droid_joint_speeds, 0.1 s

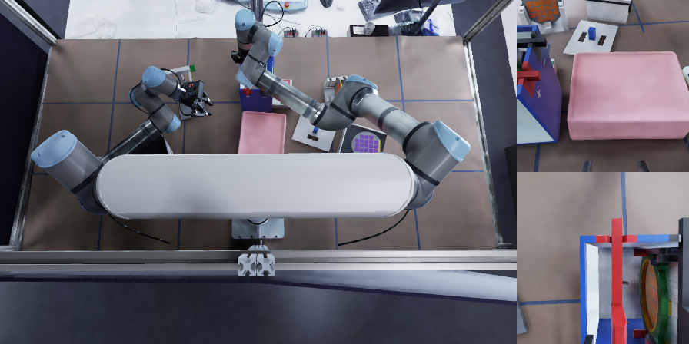R joints 48 -13 61 -104 121 55, 646 33 300, -1 0 -100, -6 -100 0, 49. L joints -54 -109 -110 -125 -146 19, 434 204 302, -7 -57 -82, -99 11 1, 42. Camera -141 -15 1607, 21 1 -98, -1 -100 -1

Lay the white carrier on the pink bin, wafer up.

[0.00, 0.00, -0.01, 0.01, 0.00, 0.00, 0.45, 0.00, 0.00, 0.00, 0.00, 0.00, 0.00, 0.52]
